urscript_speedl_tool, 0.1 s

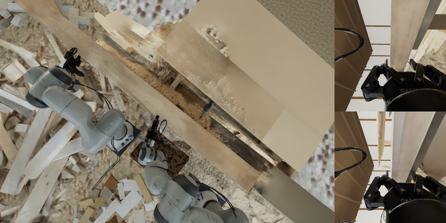R -70 1069 113, 31 0 95, 0 100 0, 75. L -712 1072 630, 33 0 94, 1 100 0, 76. Camera 1094, 0 99 14, 100 0 0

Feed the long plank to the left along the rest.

speedl(in_tool([0.141, -0.002, -0.039, 0.01, 0.52, 0.02]), a=5) # right
rq_move(37) # right
speedl(in_tool([0.101, 0.002, -0.037, 0.00, 0.00, 0.00]), a=5) # left
rq_move(35) # left
